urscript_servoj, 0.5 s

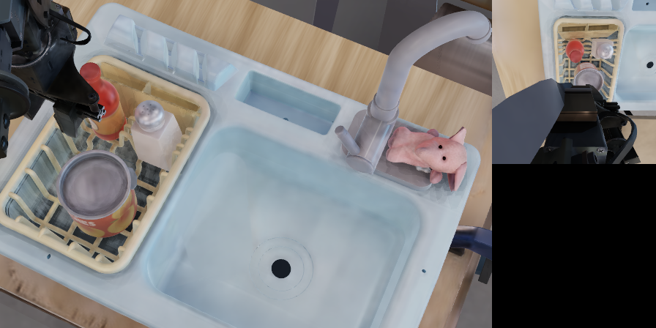R joints 29 7 -8 0 91 28, 289 160 148, -1 -1 -100, 3 -100 1, 28. Camera 97 -110 708, 36 18 -92, 45 -89 0
servoj([0.5141, 0.1157, -0.1355, -0.0085, 1.5844, 0.4801])
rq_move(116)

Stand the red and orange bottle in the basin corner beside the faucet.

servoj([0.4444, 0.3131, -0.4217, -0.0093, 1.6660, 0.4256])
rq_move(47)
